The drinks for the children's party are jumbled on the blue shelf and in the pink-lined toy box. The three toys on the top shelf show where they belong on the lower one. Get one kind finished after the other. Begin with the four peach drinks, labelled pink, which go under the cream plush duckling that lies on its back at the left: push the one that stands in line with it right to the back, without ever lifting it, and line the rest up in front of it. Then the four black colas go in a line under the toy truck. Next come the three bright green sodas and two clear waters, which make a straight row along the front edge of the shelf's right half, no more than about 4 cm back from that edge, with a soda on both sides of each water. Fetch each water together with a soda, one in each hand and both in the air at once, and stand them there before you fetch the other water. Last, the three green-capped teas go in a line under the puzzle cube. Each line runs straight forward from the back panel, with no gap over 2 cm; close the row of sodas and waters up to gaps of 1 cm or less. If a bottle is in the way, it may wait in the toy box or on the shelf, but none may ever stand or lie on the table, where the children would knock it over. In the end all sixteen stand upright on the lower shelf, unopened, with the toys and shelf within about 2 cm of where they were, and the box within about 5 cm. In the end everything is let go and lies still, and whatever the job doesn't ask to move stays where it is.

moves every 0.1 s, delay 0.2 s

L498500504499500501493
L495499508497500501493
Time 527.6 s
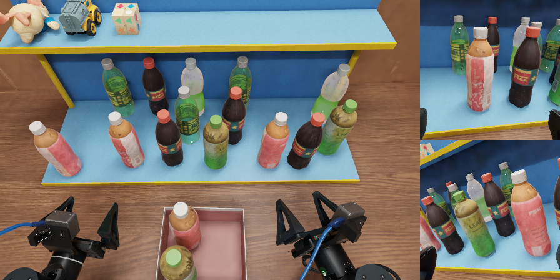C556 R541635309469499595591529530094 L440633307513508599599496487094

L490499518494500502490
L490495524492502503493
L485494527492502504490
L481494528495502505493
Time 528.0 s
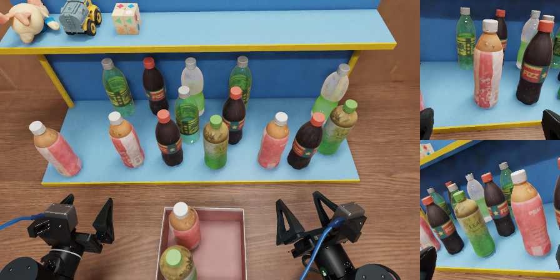C556 R541635309469499595591529530094 L435636313509517598600495491081

L471505527496500505490
L464515525496499504493
L460525524495499504491
L460529525495499504494
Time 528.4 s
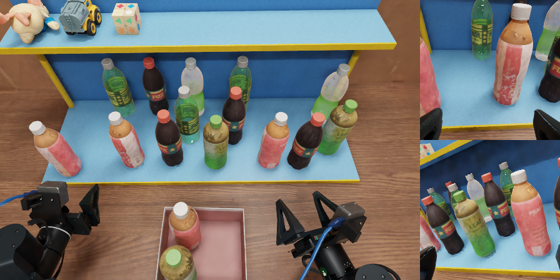C556 R541635309469499595591529530094 L424641322503527596600497498067

L462532527495500504490
L463536527495500504493
L466534527497501504490
L469533525497501504493
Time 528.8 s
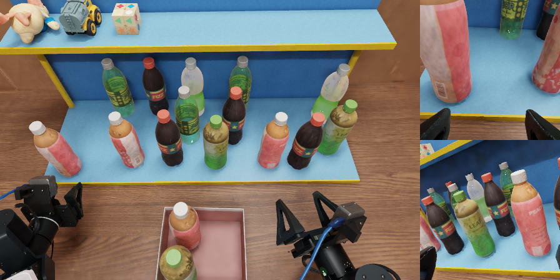C556 R541635309469499595591529530094 L409657329497536593600498504055

L476527521498502504490
L480520518499502504493
L485511515501502503490
L489506512502502503493
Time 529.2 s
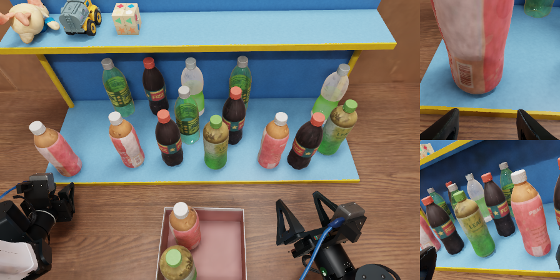C556 R541635309469499595591529530094 L400670335495542590600499506042

L494500509502502502500
L496497507502502502500
L497495507503502502500
L497495506502502502500
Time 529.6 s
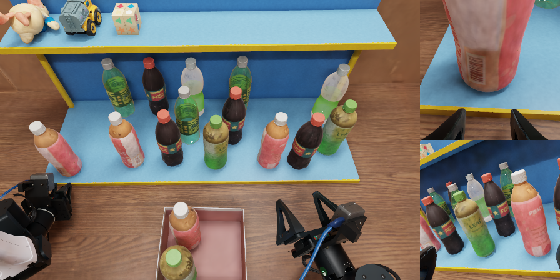C556 R541635309469499595591529530094 L398672336495543590600500506035

L497496506502502501500
L497495506502502501500
L498497504
hold
hold
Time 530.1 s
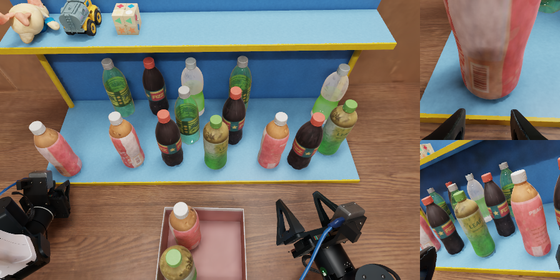C556 R541635309469499595591529530094 L397671338495541591600502505035

hold
hold
hold
L501500504
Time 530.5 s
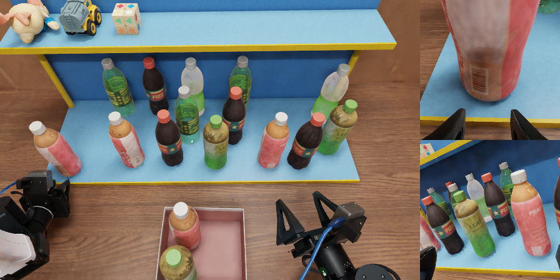C556 R541635309469499595591529530094 L398671338496541591600501504035

L503500507500501500500
L503500514
L503501520
L503500525
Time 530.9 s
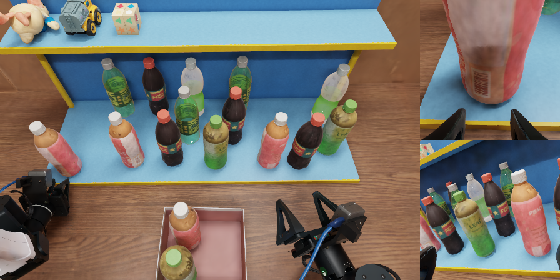C556 R541635309469499595591529530094 L397671339496541591600501503035

L502501526
L500501526500497500500
L501500527500497499500
L500501530499497499500
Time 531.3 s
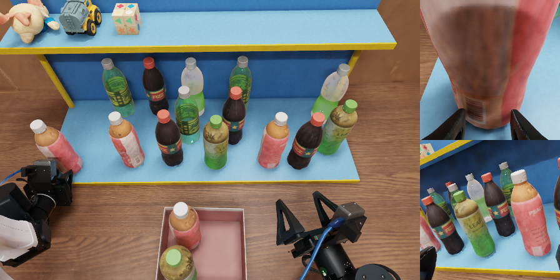C556 R541635309469499595591529530094 L398671347498540591600502501035

L500500533499497499500
L500500537500497500500
L500500539500496500500
L500500541500496499500
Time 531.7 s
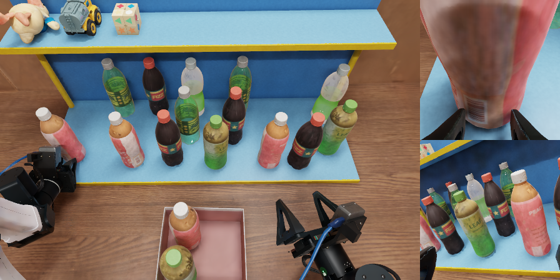C556 R541635309469499595591529530094 L398671358499541591600502500035

L500500542499496499500
L500499542500496499500
L500499543500496500500
L501499542500496500500
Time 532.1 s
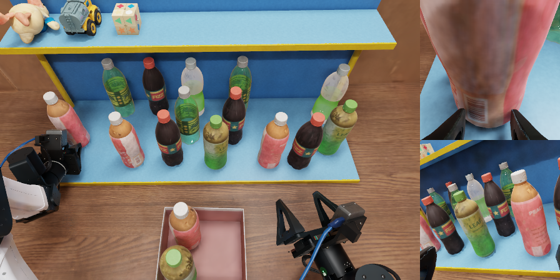C556 R541635309469499595591529530094 L398671371499541591600502500035

L501499543500497500500
L501499542500497499500
L502500542500497499500
L502501539500496499500
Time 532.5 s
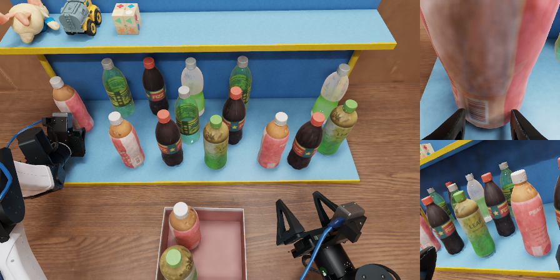C556 R541635309469499595591529530094 L397671386499541591600502500035

L503501537501496500500
L503501530500496500500
L503502525500497499500
L503502518500497499500
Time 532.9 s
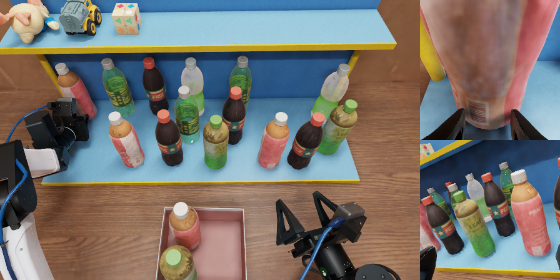C556 R541635309469499595591529530094 L397670397499541591600502501035

L503503513
L503503508
L503503505
L503503504
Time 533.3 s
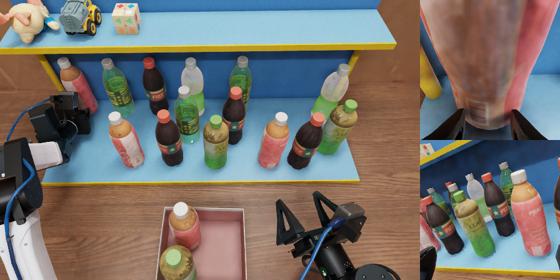C556 R541635309469499595591529530093 L396670401498540591600502501035

L503503503
L503503503
L504503503
L503503503
L503503502
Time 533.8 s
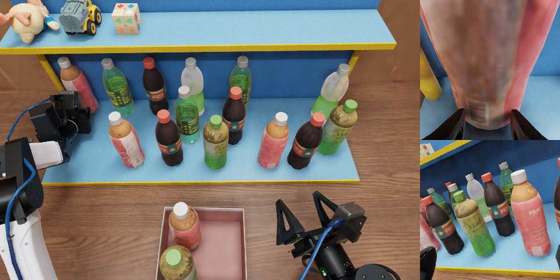C556 R541635309469499595591529530093 L396670402497541591600502502035

L502503501
L502502500
L501502499
hold
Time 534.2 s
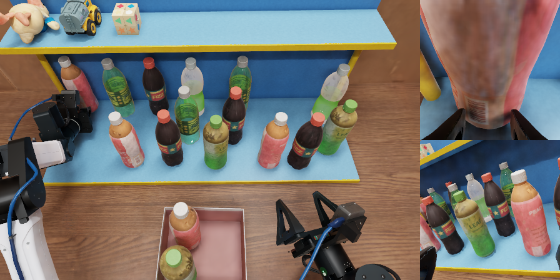C556 R541635309469499595591529530094 L397671403495541591600502504035

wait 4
L499498495
L498497490
L498492476
L499486464501500500500
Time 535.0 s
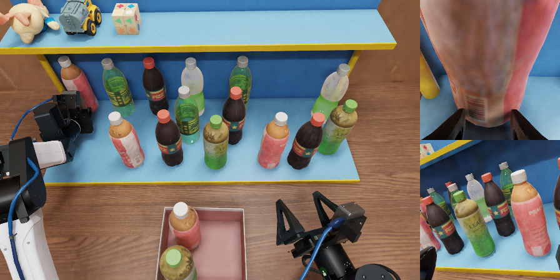C556 R541635309469499595591529530093 L397672402495541591600502504035

L509464456507501501500
L514444454512502502500
L523436449515503501500
L531435446516504500500
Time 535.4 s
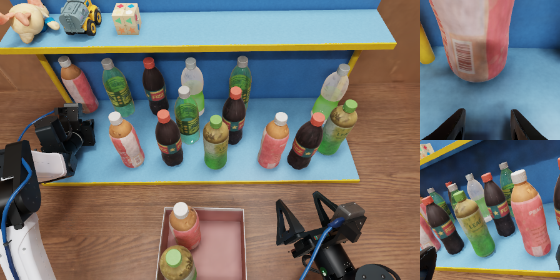C556 R541635309469499595591529530094 L401670389496540592600501503035

L535439442515504499500
L540441442515504498500
L541444444515504498500
L539447446515503498500
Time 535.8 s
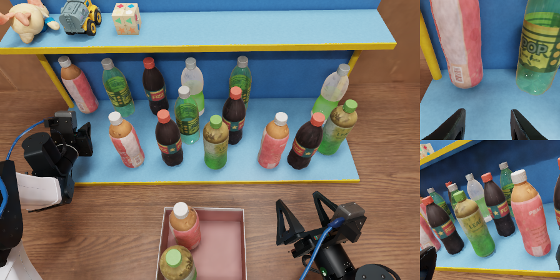C556 R541635309469499595591529530093 L412651370499523597600503500035

L537454451514502498508
L537459455513500498508
L534468461511499498508
L530472466511497498500
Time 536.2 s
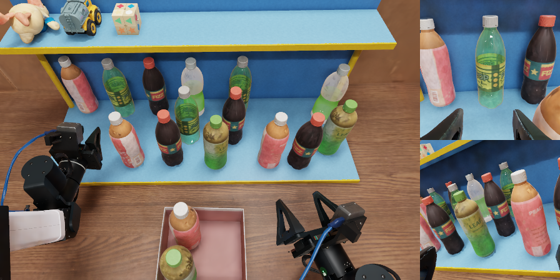C556 R541635309469499595591529530093 L428635354507506600600502493043

L521478472509496498506
L515483476507495498500
L506487482505494498500
L501490486504495498500
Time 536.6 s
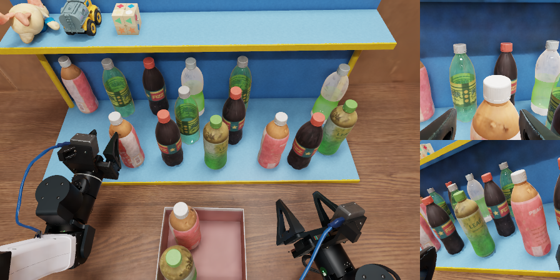C556 R541635309469499595591529530093 L441627345510496599600502490050

L496494491503495499500
L494495492502496499500
L494497493501496499500
L495497493501497499500
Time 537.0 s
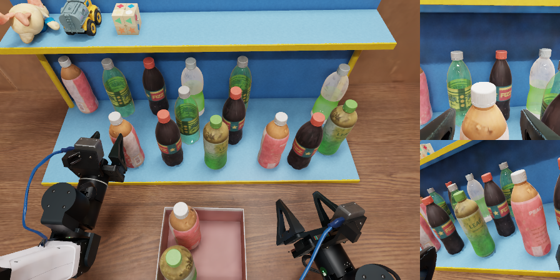C556 R541635309469499595591529530093 L443625343508493599600501492050

L495498493
L495498493
L496498495
L497498498
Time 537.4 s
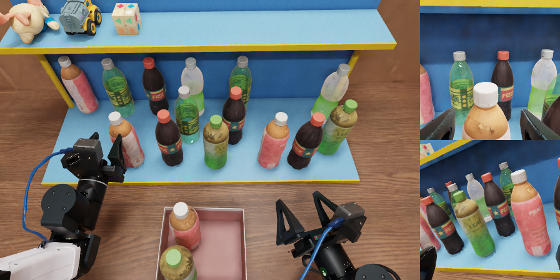C556 R541635309469499595591529530093 L442625342506493600600501494050

hold
hold
hold
hold
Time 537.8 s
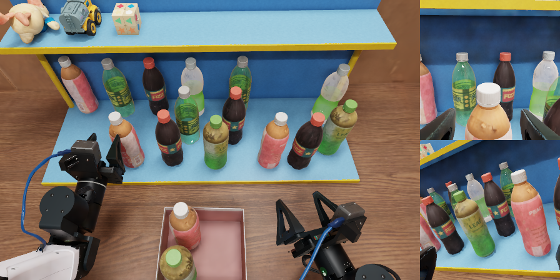C556 R541635309469499595591529530093 L441624342505493600600501495050

L500501505
L501503510
L503506525
L504509539
L505503545
L505501543
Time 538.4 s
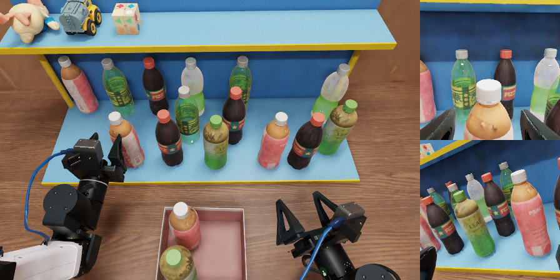C556 R541635309469499595591529530093 L442627347505494600600501495050

L503498533
L502498525
L501497516
L501498512
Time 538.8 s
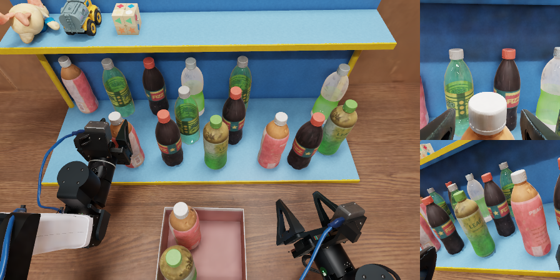C556 R541635309469499595591529530093 L443628357505494600600501495050

L501498509
L501498508
L502498508
L501498508
L501498506
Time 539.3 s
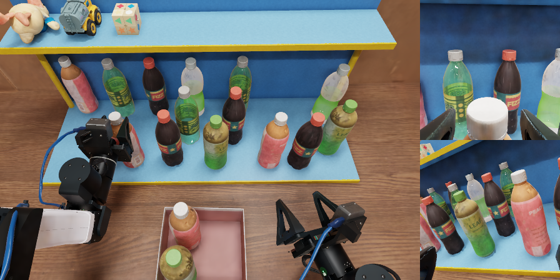C556 R541635309469499595591529530093 L443628358505493600600501495050

L501498504
L501499502
hold
hold
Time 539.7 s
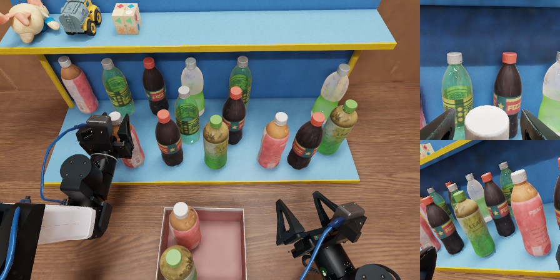C556 R541635309469499595591529530093 L443628360505493600600501495050

hold
hold
L500500500500500500460
L500500500500500500460
L500500500500500501470
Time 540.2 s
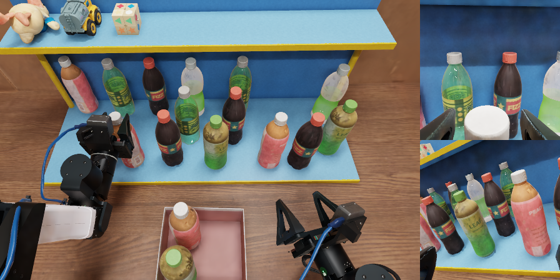C556 R541635309469499595591529530093 L443628360505493600600501495030

L500500500500500501472
L500500500500500501472
L500500500500500500472
L500489500
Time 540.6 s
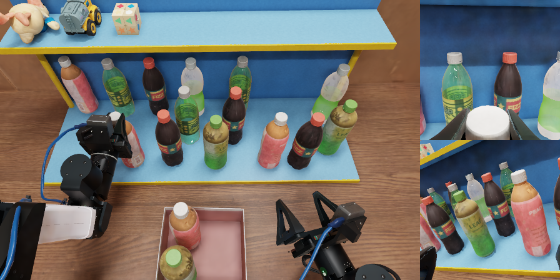C556 R541635309469499595591529530093 L443628360505493600600500495029

L500478500
L495474501
L490470501503498500490
L484461506506497500490
L476452511507495500490
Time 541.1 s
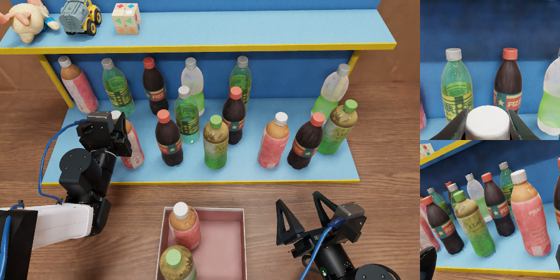C556 R541635309469499595591529530093 L443628361505499600600501495029

L463450519509492500490
L454447526511491500490
L446450534512489501490
L442459540511489501490
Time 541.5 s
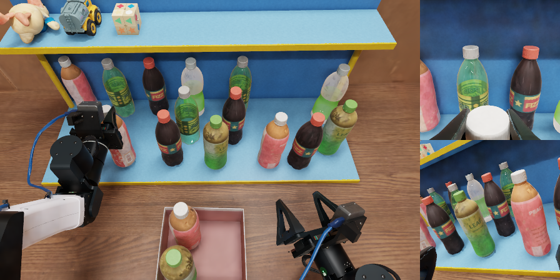C556 R541635309469499595591529530093 L431625367496502600600501504029

L442471541508490501490
L442476541507490501490
L450475538508491502490
L456473535509492502490
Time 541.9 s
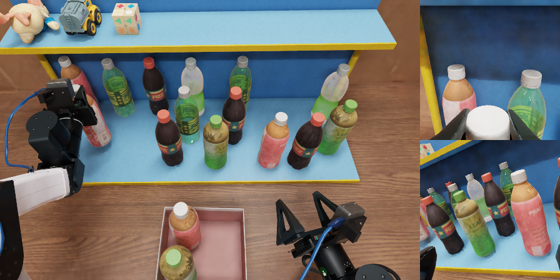C556 R541635309469499595591529530093 L410624381481502598598501519029

L467476527509494502490
L473479522509495502490
L482485513509497503490
L488490508509498503490
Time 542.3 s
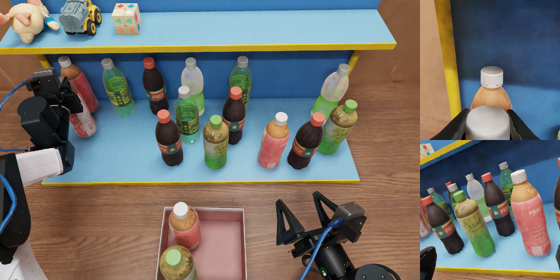C556 R541635309469499595591529530093 L398628391474501597597501526029

L492494503507499502490
L493497502504499501490
L494497501
L495497501
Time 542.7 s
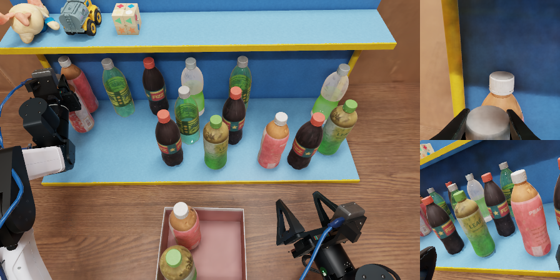C556 R541635309469499595591529530093 L396628393474495596596500526029

L495497501
L495497501
L495497501
L495497500
L495497500
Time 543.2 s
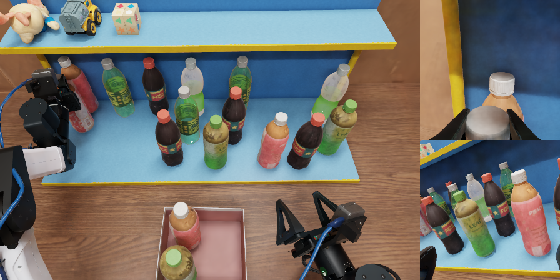C556 R541635309469499595591529530093 L396628393474494596596500527029

L496497500
L497497500
L498497499
L499497499
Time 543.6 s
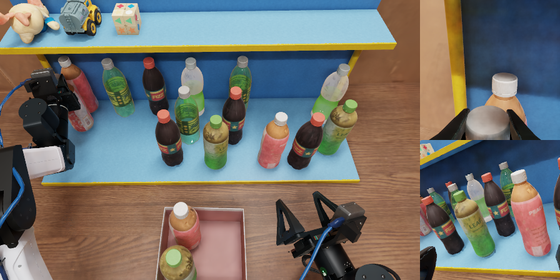C556 R541635309469499595591529530093 L395628393473494596596500527029

L499497500
L499497500
L499497500
L500497500
L501497500
L501497500
L501497500
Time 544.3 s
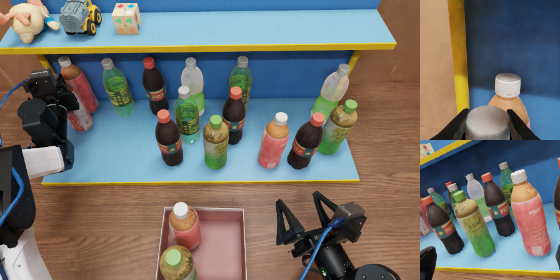C556 R541635309469499595591529530093 L395628393473494596596500527029

L501498500
L501497500501500501523
L501497500501500501523
L501498500500500501519
L502507499
L502508499
L502508499
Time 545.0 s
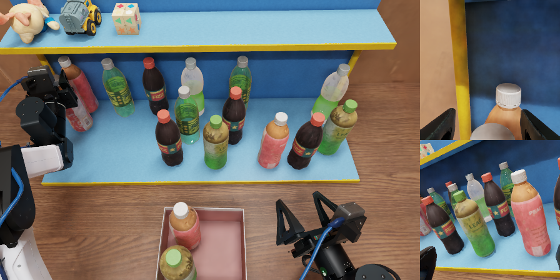C556 R541635309469499595591529530093 L394625393473491596596501528051

L502507499
L503508494
L504508489
L508505477
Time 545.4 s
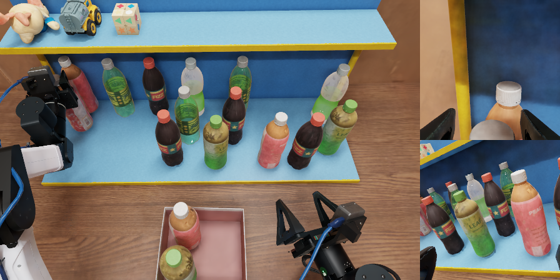C556 R541635309469499595591529530093 L394626393473492596596501528051

L510495468
L521484465501503500500
L532480467501505500500
L547481469498509499500
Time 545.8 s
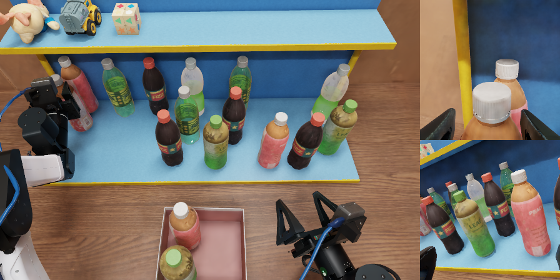C556 R541635309469499595591529530093 L397629385473496596596501528051

L562483471495513499500
L573484472492516499500
L578482473492518499500
L582482473492519499500
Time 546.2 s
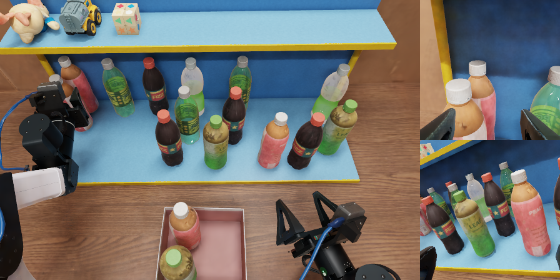C556 R541635309469499595591529530093 L413624376483503598598501517051

L582482474491520500500
L581485474491520500500
L581483475492519501500
L578481477493518501500
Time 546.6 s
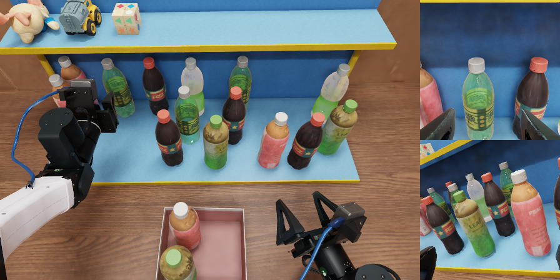C556 R541635309469499595591529530093 L441620368503517599600502496051

L574475481496517501500
L570474483497515501500
L570479484497514501500
L571485483496514501500
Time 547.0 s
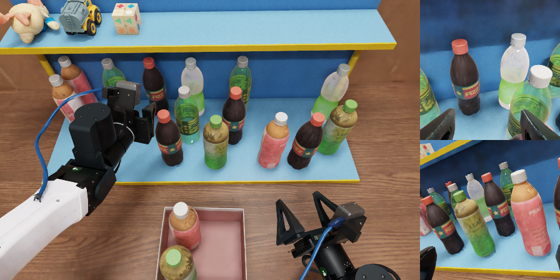C556 R541635309469499595591529530093 L468619361524530592597502474051

L571489485496514501500
L575497486494514502500
L578506486492515504500
L576509486492514504500
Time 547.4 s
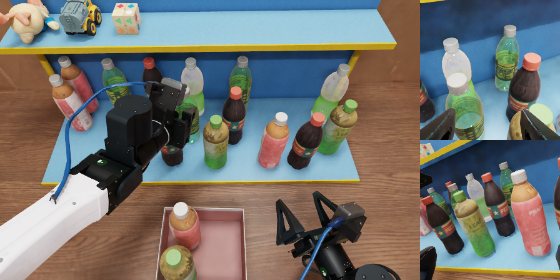C556 R541635309469499595591529530093 L493615355540536584590503456051

L571507488493513503500
L563506490494511503500
L557506491495510502500
L547506493496509502500
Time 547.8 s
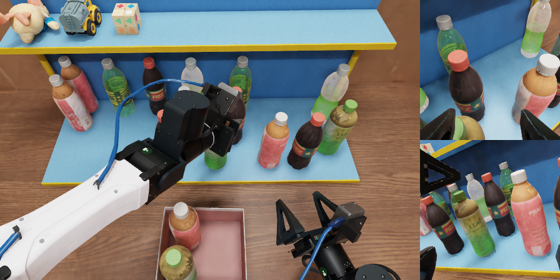C556 R541635309469499595591529530093 L519619350552548571580504440051

L541506493496507501500
L530505495497505501500
L523504496498504500500
L515503498498503500500
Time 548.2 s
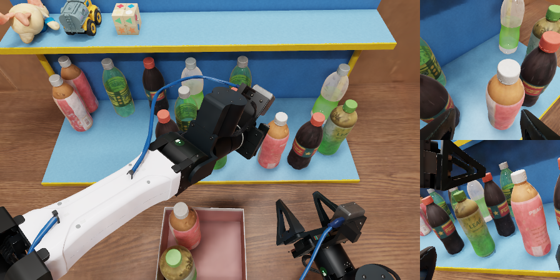C556 R541635309469499595591529530093 L530620348555551566576504435051

L511503499
L510503499
L510504499
L510504499
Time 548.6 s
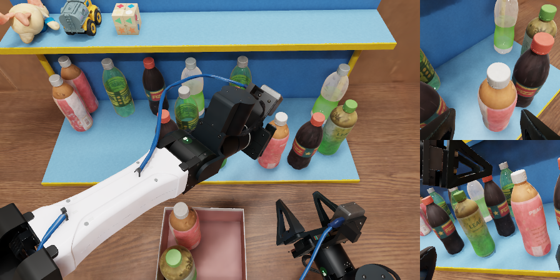C556 R541635309469499595591529530093 L531620348555552566575504434051

L508504498
L505502498
L503500499
hold
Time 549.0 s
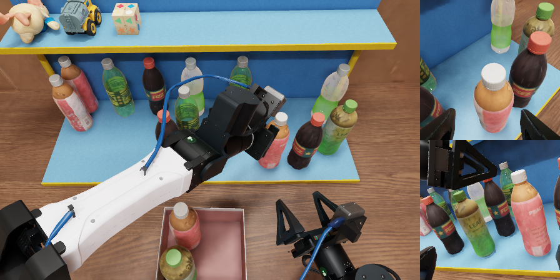C556 R541635309469499595591529530093 L533622348556552564574503433051

hold
hold
hold
hold
